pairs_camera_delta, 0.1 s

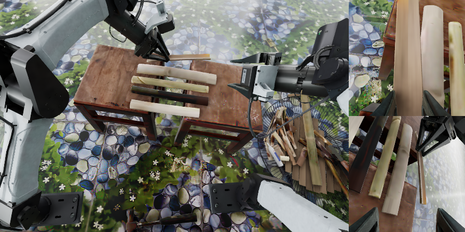R 150 -104 431, -76 -23 60, 0 -93 -37, 55. L -28 -190 542, 71 39 58, 3 81 -58, 26. Camera 714, 6 -39 -92

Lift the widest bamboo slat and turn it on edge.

R: position x=-5 y=-8 z=-4 rotation rx=+10.7 ry=-2.9 rz=-1.9 grip=+1 | L: position x=+0 y=-8 z=-49 rotation rx=-11.0 ry=+3.5 rz=-9.7 grip=-11
